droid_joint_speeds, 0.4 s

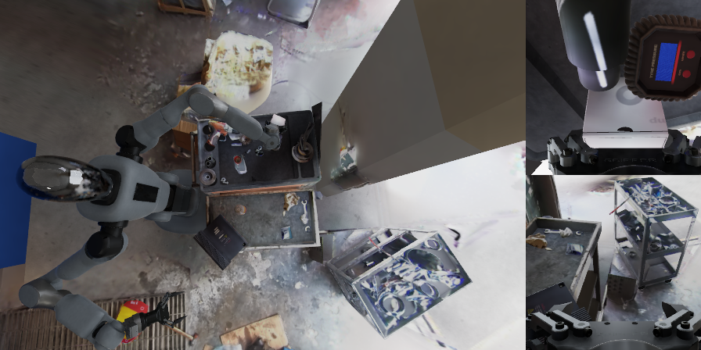R joints -143 49 111 121 54 -31 -48, 298 -473 173, 76 28 -58, 35 -94 0, 102. L joints 137 56 -60 -66 -7 22 66, 610 518 55, 12 61 -78, -98 18 -1, 84. Camera 602 -21 1305, -3 17 -98, 99 14 0

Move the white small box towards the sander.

[0.00, 0.00, 0.00, 0.00, 0.00, 0.00, 0.00, 0.00, -0.01, 0.00, 0.00, 0.01, 0.00, -0.01, 0.01, 0.58]
